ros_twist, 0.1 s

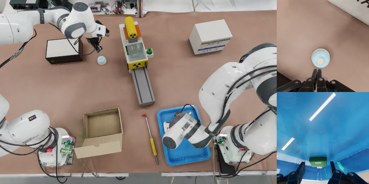R 136 -286 23, 51 -50 -70, 70 71 0, 50. L 561 296 129, 0 0 -100, -74 -67 0, 0. Camera -86 18 1053, 35 1 -94, -1 -100 -1

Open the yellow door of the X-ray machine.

right_twist: {linear: {x: -0.017, y: 0.016, z: 0.067}, angular: {x: 0.00, y: 0.00, z: 0.00}}
right_gripper: {position: 0.050}
left_twist: {linear: {x: -0.032, y: -0.103, z: 0.028}, angular: {x: 0.00, y: -0.01, z: 0.35}}
left_gripper: {position: 0.040}
